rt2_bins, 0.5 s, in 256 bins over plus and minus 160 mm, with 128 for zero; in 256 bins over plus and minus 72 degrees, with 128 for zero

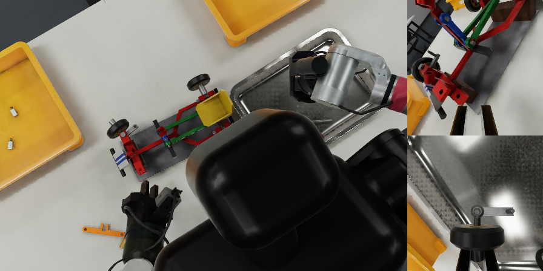R 285 -324 76, 32 0 -95, -84 46 -28, 14. L 234 124 84, 72 -45 -53, -70 -47 -54, 16. Camera 89 63 1285, 15 -9 -98, -53 -85 0

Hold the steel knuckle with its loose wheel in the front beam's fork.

0 128 127 120 128 128 128 255 128 128 128 128 128 128 174
